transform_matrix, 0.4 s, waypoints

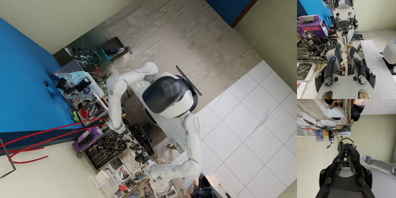R 431 109 182, -1 86 -52, -100 -1 0, 6. L 430 146 181, 2 -98 -18, -100 -2 1, 24. Camera 242 68 1453, -10 -13 -99, -79 61 0
right matrix: 0.004 -1.000 -0.012 0.431 -0.517 -0.013 0.856 0.109 -0.856 0.003 -0.517 0.182; gripper: 0.006
left matrix: 0.009 -1.000 0.019 0.430 -0.176 -0.020 -0.984 0.146 0.984 0.006 -0.177 0.181; gripper: 0.024

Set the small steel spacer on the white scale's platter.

right matrix: 0.006 -1.000 -0.010 0.431 -0.513 -0.012 0.858 0.111 -0.858 0.000 -0.513 0.182; gripper: 0.000
left matrix: 0.006 -1.000 0.020 0.430 -0.177 -0.021 -0.984 0.145 0.984 0.002 -0.177 0.181; gripper: 0.023
